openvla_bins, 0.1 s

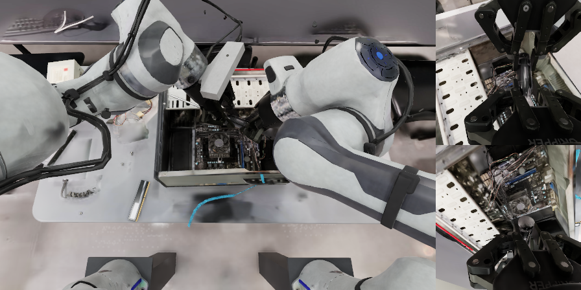R 77 -52 602, -36 16 92, -40 86 -31, 27. L 37 -68 610, 56 50 66, -40 86 -31, 28. Camera 797, 1 -33 -94

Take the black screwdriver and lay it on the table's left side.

129 129 128 128 128 128 174 129 127 128 128 128 128 0
